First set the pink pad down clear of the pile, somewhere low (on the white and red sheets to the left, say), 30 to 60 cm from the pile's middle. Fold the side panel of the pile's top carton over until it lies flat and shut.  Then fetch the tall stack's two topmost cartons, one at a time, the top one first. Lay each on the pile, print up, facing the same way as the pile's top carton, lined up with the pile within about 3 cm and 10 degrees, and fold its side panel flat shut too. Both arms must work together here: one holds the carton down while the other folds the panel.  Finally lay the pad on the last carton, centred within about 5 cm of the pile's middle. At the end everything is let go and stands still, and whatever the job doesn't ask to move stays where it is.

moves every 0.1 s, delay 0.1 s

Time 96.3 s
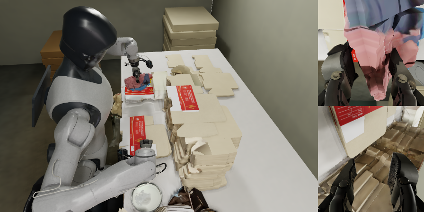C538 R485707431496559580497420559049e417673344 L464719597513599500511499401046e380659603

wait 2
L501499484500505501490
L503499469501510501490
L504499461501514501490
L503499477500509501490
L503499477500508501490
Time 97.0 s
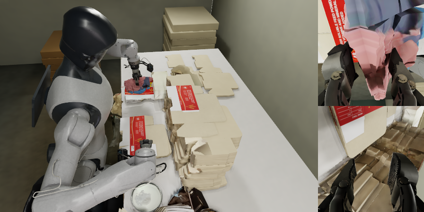C538 R485707431497559580497420559049e417673344 L464718586512599499498499400046e383657604

L503499470501510501490
L504498461501513501490
L503499477500508500490
L502499477500508501490
L503499470501510501490
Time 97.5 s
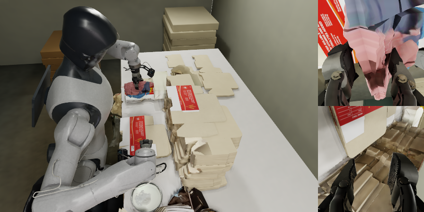C538 R485707431497559580497420559049e417673344 L466718573511599498483500401046e390655606

L504498461501513501490
L503499477500508501490
L503499477500508501490
L505498470501510501490
L505499462501513501490
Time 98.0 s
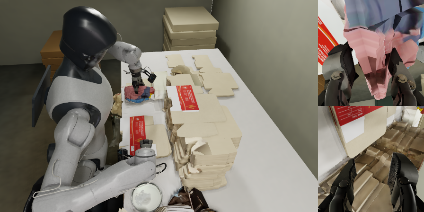C538 R485707431497559580497420559049e417673344 L467717559508600497468500405045e401654607

L503499477501508500490
L503500477500508500490
L505500470500509500490
L506500463500512501490e541476490
L504500477501508501490e526476492
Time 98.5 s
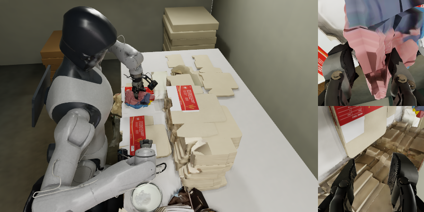C538 R485707431497559580497420559049e417673344 L469717543506600496452499412045e417650605

L506500481502506500490
L507501471501508500490
L507502464501511500490
L505501478500506500490e524478484
L505502478500506501490e523474481
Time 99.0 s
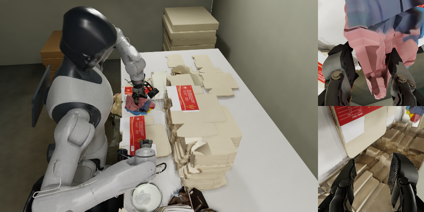C538 R485707431497559580497420559049e417673344 L471718529504600496440500420045e434641598

L508501473501507500490
L509502465501509500490
L506502478501506500490
L506503478500506500490e520483476
L507504471500507500490e524481469
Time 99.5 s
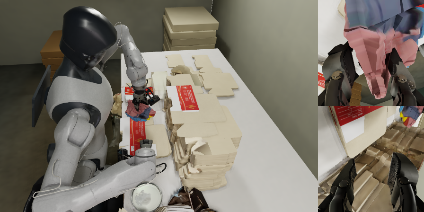C538 R485707431497559580497420559049e417673344 L473719517503600496431499428045e446634588

L510504466502508500490
L506503479501505500490
L506506478500505500490
L507509471500506501490
L508511464500508501490e524496461
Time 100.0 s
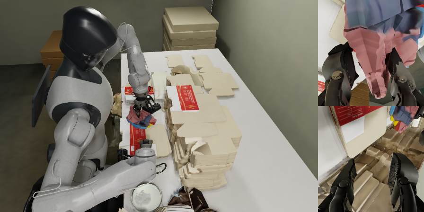C538 R485707431497559580497420559049e417673344 L476721503502600497423499436045e456629575

L505507478500505500490e512493474
L505512483501503499490
L506519478500503500490
L505525473500504500490
L504522484
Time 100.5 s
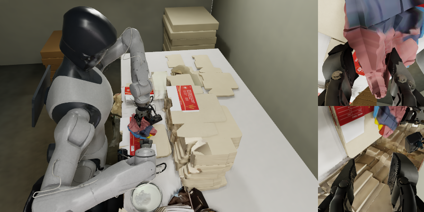C538 R485707431497559580497420559049e417673344 L478728490501600497418499443045e464630561

L502518495
L502514500500500500540
L502514502500499500540e502501495
L501510503501499500540e501499495
L501502502501500500520
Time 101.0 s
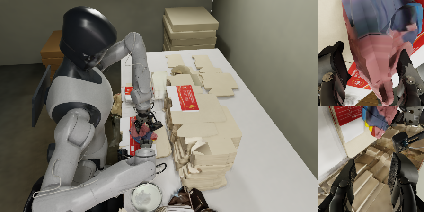C538 R485707431497559580497420559049e417673344 L478735487500600497417498444077e468633556

L502498500500500500507
L502497500
L502481500
L502465501
L503456499
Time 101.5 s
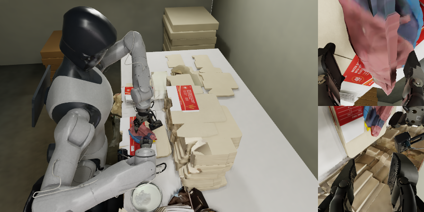C538 R485707431497559580497420559049e417673344 L478731488499600497417498444090e466631557

L502457499
L501457512e478469512
L499456525e469466521
L500468528
L500483521
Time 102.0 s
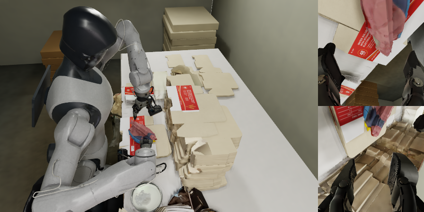C538 R485707431497559580497420559049e417673344 L477710493499600497417498444090e457618563

L499493517
L500494514e487489506
L500495511e487487503
L500496509
L500497507
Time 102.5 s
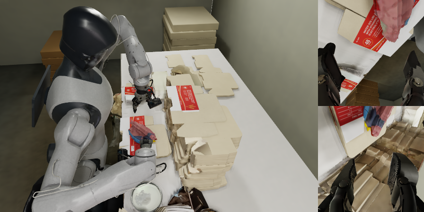C538 R485707431497559580497420559049e417673344 L477705500500600497417498444090e450614569

L500497506
L500497506
L500498506
L500498507e493493501
L500499505e493492499
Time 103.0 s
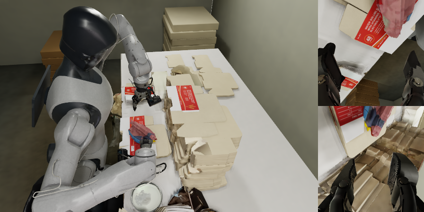C538 R485707431497559580497420559049e417673344 L477704503500600497417498444090e448613571

L501499503
hold
hold
hold
hold
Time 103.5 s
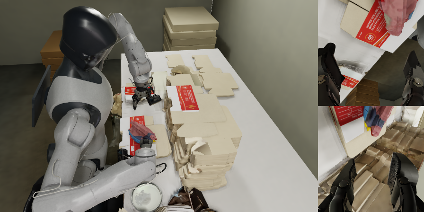C538 R485707431497559580497420559049e417673344 L477704504500600497417498444090e447612570

hold
hold
hold
hold
hold
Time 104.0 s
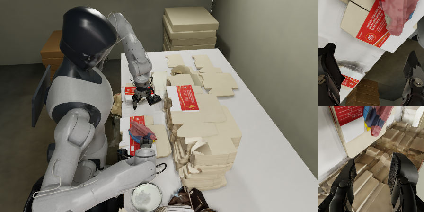C538 R485707431497559580497420559049e417673344 L477704504500600497417498444090e446612570

hold
hold
hold
hold
hold
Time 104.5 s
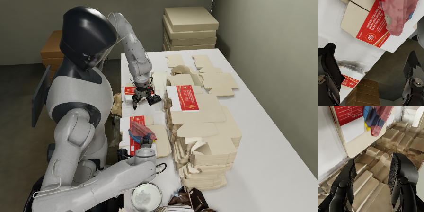C538 R485707431497559580497420559049e417673344 L477704504500600497417498444090e446612570

done
